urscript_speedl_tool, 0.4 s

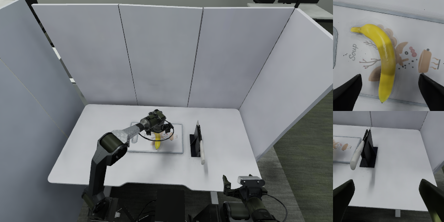R 297 679 211, 1 53 85, 100 -4 1, 100. L -48 813 519, -4 97 23, 99 1 13, 86. Camera 912, 0 76 65, 100 0 0

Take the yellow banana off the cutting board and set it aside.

speedl(in_tool([0.000, 0.000, 0.000, 0.00, 0.00, 0.00]), a=5) # right
rq_move(0) # right
speedl(in_tool([0.011, -0.003, 0.077, 0.04, 0.01, -0.09]), a=5) # left
rq_move(62) # left
